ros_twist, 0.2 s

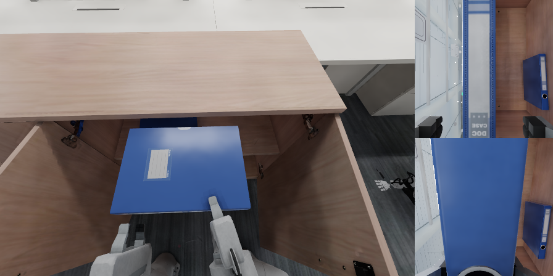R 264 -29 842, 97 26 0, 0 0 -100, 35. L 217 152 837, 100 1 0, 0 0 -100, 71. Camera 221 -11 1248, 48 -3 -88, -4 -100 1

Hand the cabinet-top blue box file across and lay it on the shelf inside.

right_twist: {linear: {x: -0.001, y: 0.000, z: -0.017}, angular: {x: 0.00, y: 0.00, z: 0.00}}
right_gripper: {position: 0.000}
left_twist: {linear: {x: 0.000, y: 0.000, z: 0.000}, angular: {x: 0.00, y: 0.00, z: 0.00}}
left_gripper: {position: 0.073}
